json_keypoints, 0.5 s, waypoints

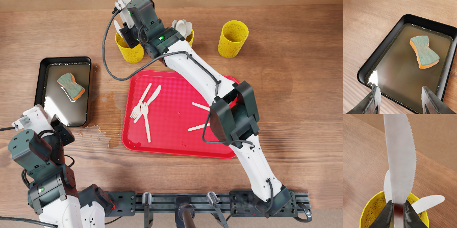R 546 166 170, 67 52 -53, 62 -79 0, 10. L 231 377 162, 76 41 -52, 47 -88 0, 41. Camera 55 30 790, 29 0 -96, -2 -100 -1
{"right": {"points": [465.7, 103.2, 234.0, 536.7, 177.3, 170.1, 554.9, 154.0, 170.2]}, "left": {"points": [140.9, 328.2, 224.2, 245.9, 349.8, 162.3, 217.0, 403.9, 162.5]}}

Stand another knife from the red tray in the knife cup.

{"right": {"points": [465.8, 111.8, 197.8, 537.4, 179.6, 128.7, 549.6, 163.7, 128.6]}, "left": {"points": [140.9, 328.2, 224.2, 245.9, 349.9, 162.3, 217.2, 403.6, 162.4]}}
